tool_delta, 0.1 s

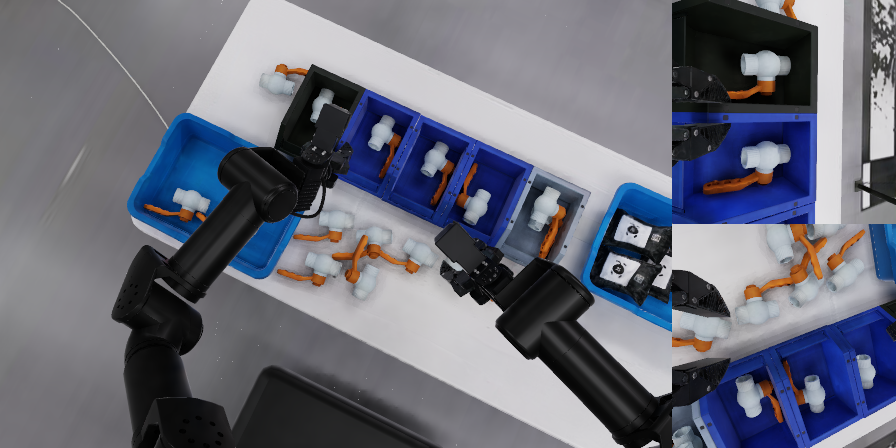R 230 1289 187, -15 91 38, 71 -17 68, 48. L 5 1343 418, 25 82 52, 90 0 -43, 23. Camera 1410, 0 98 19, 100 0 0

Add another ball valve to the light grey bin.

R502486505504501491501 L497501501500499500477
